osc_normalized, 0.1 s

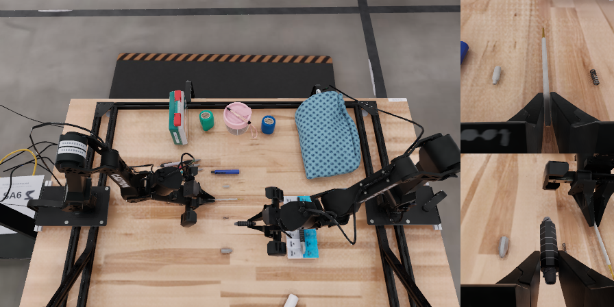R -79 -45 108, 5 83 -56, 100 -1 8, 13. L 17 78 25, 1 -86 -52, -100 -2 2, 3. Camera -305 5 1044, 43 1 -90, 0 -100 -1

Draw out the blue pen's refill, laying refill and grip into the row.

[-0.008, 0.078, -0.098, 0.012, 0.012, 0.005, 1.00, 0.000, 0.000, 0.000, 0.000, 0.000, 0.000, 1.00]
